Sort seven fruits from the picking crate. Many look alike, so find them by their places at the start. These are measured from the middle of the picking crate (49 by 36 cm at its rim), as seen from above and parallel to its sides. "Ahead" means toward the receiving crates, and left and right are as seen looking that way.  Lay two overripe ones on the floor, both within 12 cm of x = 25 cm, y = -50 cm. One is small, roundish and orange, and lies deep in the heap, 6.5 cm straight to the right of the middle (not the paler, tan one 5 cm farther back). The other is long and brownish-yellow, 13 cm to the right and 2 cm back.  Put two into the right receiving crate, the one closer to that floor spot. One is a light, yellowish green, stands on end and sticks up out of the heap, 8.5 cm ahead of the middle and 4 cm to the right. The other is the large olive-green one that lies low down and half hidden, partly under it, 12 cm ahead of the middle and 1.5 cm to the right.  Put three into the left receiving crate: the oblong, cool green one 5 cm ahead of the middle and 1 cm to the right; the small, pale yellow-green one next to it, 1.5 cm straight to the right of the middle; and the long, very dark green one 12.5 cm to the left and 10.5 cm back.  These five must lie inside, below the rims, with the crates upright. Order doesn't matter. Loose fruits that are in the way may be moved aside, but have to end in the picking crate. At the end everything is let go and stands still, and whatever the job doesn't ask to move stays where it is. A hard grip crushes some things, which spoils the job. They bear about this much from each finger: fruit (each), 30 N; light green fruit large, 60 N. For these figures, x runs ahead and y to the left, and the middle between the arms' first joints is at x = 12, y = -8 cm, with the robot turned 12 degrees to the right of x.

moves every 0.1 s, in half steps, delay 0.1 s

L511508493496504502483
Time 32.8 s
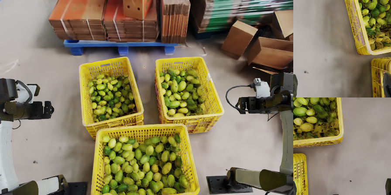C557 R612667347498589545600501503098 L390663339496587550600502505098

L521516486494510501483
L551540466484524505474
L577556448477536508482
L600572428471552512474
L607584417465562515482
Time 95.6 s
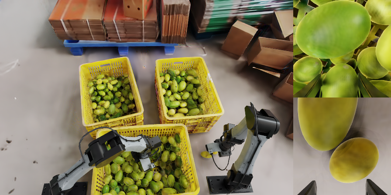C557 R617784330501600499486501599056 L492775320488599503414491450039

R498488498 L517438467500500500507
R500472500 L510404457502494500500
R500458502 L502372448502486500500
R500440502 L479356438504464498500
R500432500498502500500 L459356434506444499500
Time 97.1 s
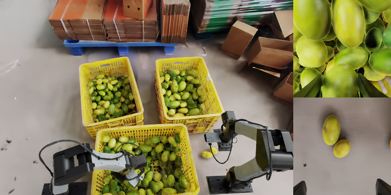C557 R603748331497600499496501600076 L471755294487599503444495417039

R426412476493510511500 L507520489
R426412478495508512500 L497514488
R426414478495508512500 L493508487498498504514
R425416480497506512500 L491506487
R423416479497506512500 L493504487498498504505
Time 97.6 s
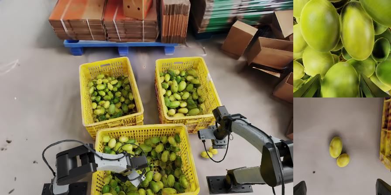C557 R588733329491600498494502600076 L473757294489599504444497417048

R421416479499504514500 L497502490
R419420479501504514500 L499502490
R417422479501504514500 L499500492
R413428481499502514500 L501486492
R411430482499500514500 L500470496
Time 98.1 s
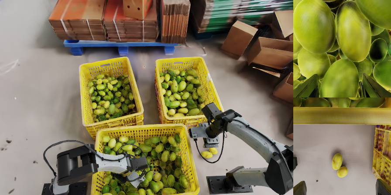C557 R572720327485599498490500599076 L472758293488599503445496417050

R407444484497498512500 L504440498498498500500
R403460482493494507500 L512410499
R401484482494492501500 L500384518496484502509
R401498482494490497500 L487376535493470507509
R403512486500488496500 L455376562493454515511
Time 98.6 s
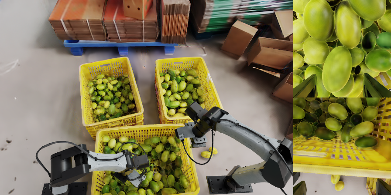C557 R553713323482598494480502598076 L473747294486599501447494415055

R404520492507488493500 L423378584494444522506
R408530500515486493500 L404378592498442522509
R407534506521486492500 L402376594502444518507
R409540510525488494500 L398378596507450511500
R406542514529488494500 L395382599511456507500
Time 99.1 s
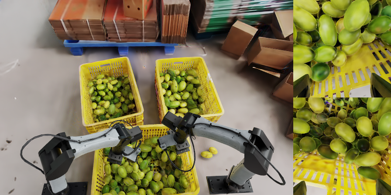C557 R535722318492599492465504594076 L462728312479597491483488402069

R406544516532488497500 L385394601514464505500
R406546516534488497500 L383406604514470503500
R408546518536490499500 L377424604512476497500
R408548520538490501500 L375434606509480493500
R408550522542492504500 L377444604511486485500
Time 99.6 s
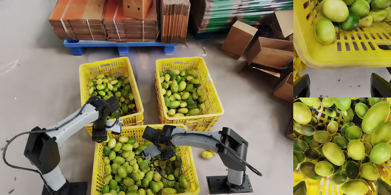C557 R520735316500600506453495588076 L440713333482598490514492401070

R408552522544492504500 L383448602514492479500
R409554526548494504500 L402464586514500479500
R411554531552496504500 L423472576512506479500
R425548538554500505500 L455482556511512483500
R438542543554502505500 L474484544511512487500
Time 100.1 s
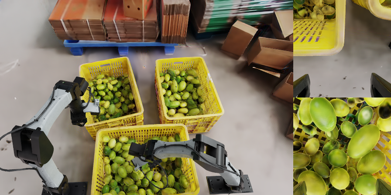C557 R506751316503596528444478580076 L418706350494600494526496404070

R458528547548506506500 L487486529511512491500
R468518549542506506500 L496486526511508493500
R474510548532506507500 L496488522508506495500
R474508544523506510500 L496488522508504497500
R477504534517504509500 L496488522508504497500
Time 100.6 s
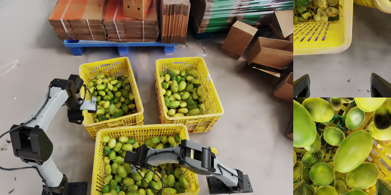C557 R502761321505588547442465573076 L416705352497600495523496403070

R481500531513504509500 L494488520508504497500
R484494525511504507500 L497490516508502497500
R486492523509504507500 L497494510506502499500
R490492521510504505500 L499496506
R490492521508504505500 L502496502
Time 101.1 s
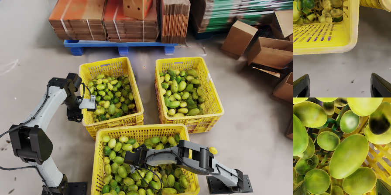C557 R501762322503587549443461572076 L415704355499600498521498402070

R490490519508504505500
R490492519508504505500
R491492517508502505500
R493494511506502503500
R495496508
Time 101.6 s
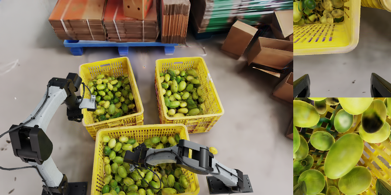C557 R500761324502586551444459572076 L415704355499600499521499402070

R498498502
hold
hold
hold
hold
hold
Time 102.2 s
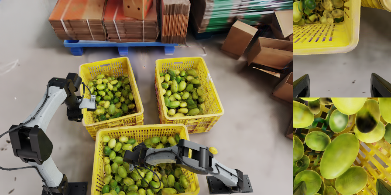C557 R499761325502585552445457571076 L415704355499600499521499402070

hold
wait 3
R502508502
R503514506
R502530518
R502544528502502500500
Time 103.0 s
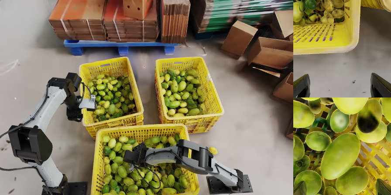C557 R500762325503585552445458572076 L415704355499600499521500402070

R499552534
R493552534
R487538531502496504500
R480528528503494506500
R484518525501496506500
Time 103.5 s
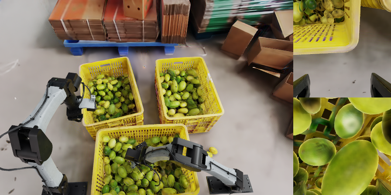C557 R502772330505585552446459573076 L415704355499600499521500402070

R488514521
R493508515
R495506514
R495504512500498500494
R497504512500498500494
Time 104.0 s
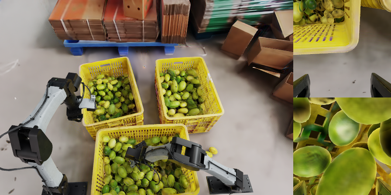C557 R500774331503585553446457572076 L415704355499600499521500402070

R497504510500498500487
R499504508500498500489
R499504506500500500487
R500504504498502502487
R500500498500502502487
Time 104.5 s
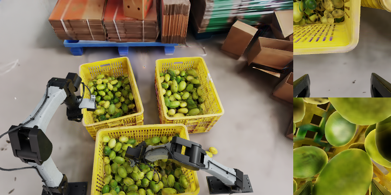C557 R500774332503585553444457571061 L415704355499600499521500402070

R501496494500502502487
R501488490500502502494
R501480484500502502494
R504468474500502502494
R505456464500502502504
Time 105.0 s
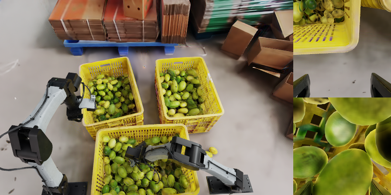C557 R500774332503585553444457571061 L415704355499600499521500402070

R509428445490502503500
R510400425482500504500
R521356421465498511500
R530326430454500518504
R540316459449506528500
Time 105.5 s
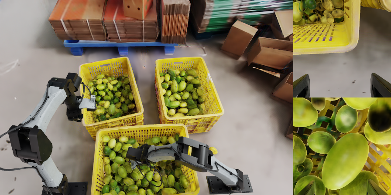C557 R502762325500589545447462576054 L415704355499600499521500402070

R552320480449514532504
R500500500500500500504
R500500500500500500504
R494532481501494494504
R506486478496496500504
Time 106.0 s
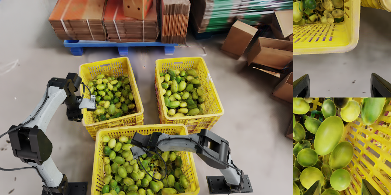C557 R505747328494594534455467583044 L415704355499600499521500402070

R491462489501498508504
R489462491501498510504
R487462491501498510504
R487462491501498510504
R489466491501498508504
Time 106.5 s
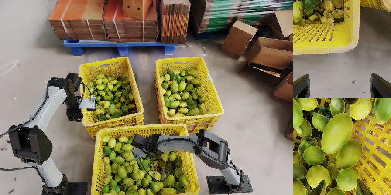C557 R506747327495594533454468583033 L415704355499600499521500402070

R495480492499498506504
R501496492498498502504
R503506492498498498504
R503506494498498498504
R500504496500498498504
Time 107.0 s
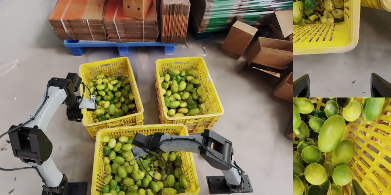C557 R505743327491594534455466583022 L415704355499600499521500402070

R498504496500498498504
R500504496500498498504
R500504498500500498504
R502504500500500498504
R502504500500500498504
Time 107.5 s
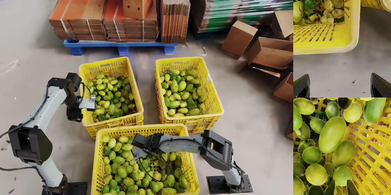C557 R505743326491594533455466583011 L415704355499600499521500402070

R502504500500500498504
R502504500500500500504
R502504500500500500504
R500504500500500500504
R500504500500500500504
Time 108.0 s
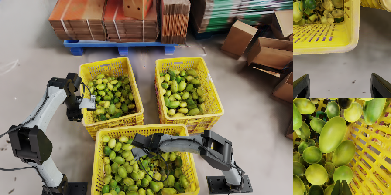C557 R505743326491594533455466583001 L415704355499600499521500402070

R500504500500500500504
hold
R498512498502504502518
R496522496506508504518
R487546491515520513530
R479566490524530524519
